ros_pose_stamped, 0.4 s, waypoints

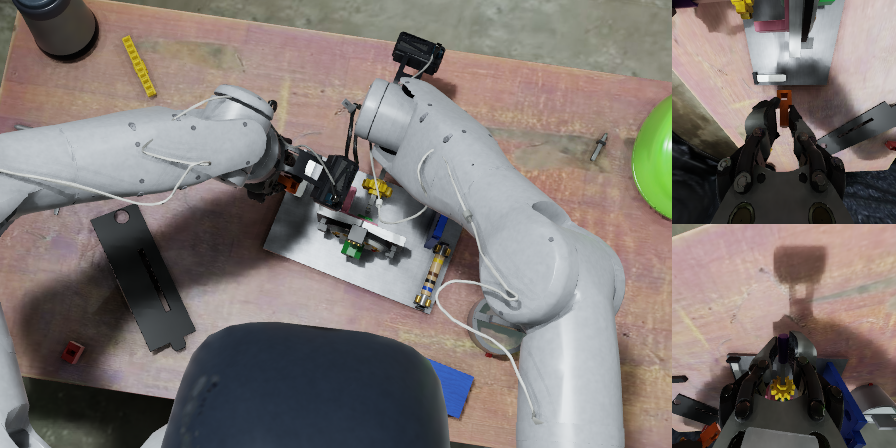R 534 -64 74, 26 -4 -96, -21 -98 -2, 14. L 413 100 139, 4 -17 -98, -96 26 -8, 11. Camera 181 -15 1303, 15 2 -99, 15 -99 0
right_pose: {position: {x: 0.5341, y: -0.0636, z: 0.0741}, orientation: {x: 0.985, y: -0.107, z: 0.133, w: 0.007}}
right_gripper: {position: 0.0142}
left_pose: {position: {x: 0.4128, y: 0.0998, z: 0.1394}, orientation: {x: 0.604, y: -0.792, z: 0.080, w: 0.038}}
left_gripper: {position: 0.0111}

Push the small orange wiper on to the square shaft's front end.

right_pose: {position: {x: 0.5340, y: -0.0637, z: 0.0740}, orientation: {x: 0.985, y: -0.107, z: 0.133, w: 0.007}}
right_gripper: {position: 0.0000}
left_pose: {position: {x: 0.3778, y: 0.0733, z: 0.1529}, orientation: {x: 0.436, y: -0.899, z: 0.040, w: -0.012}}
left_gripper: {position: 0.0000}
